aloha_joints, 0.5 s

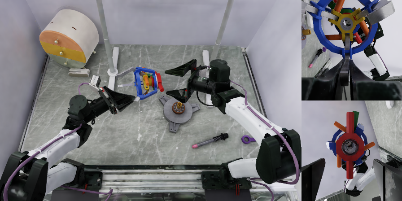R joints 17 78 52 2 -40 91, 318 -61 261, 47 83 -30, -38 -11 -92, 89. L joints -18 62 20 46 36 -84, 254 88 243, 58 -81 6, -13 -2 99, 9. Camera -175 42 954, 51 -4 -86, -1 -100 4
[-0.316, 1.086, 0.347, 0.804, 0.632, -1.472, 0.10, 0.303, 1.355, 0.914, 0.039, -0.705, 1.582, 0.98]

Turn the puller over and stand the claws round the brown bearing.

[-0.316, 1.086, 0.347, 0.804, 0.632, -1.471, 0.00, 0.312, 1.365, 0.896, 0.125, -0.712, 1.599, 0.99]
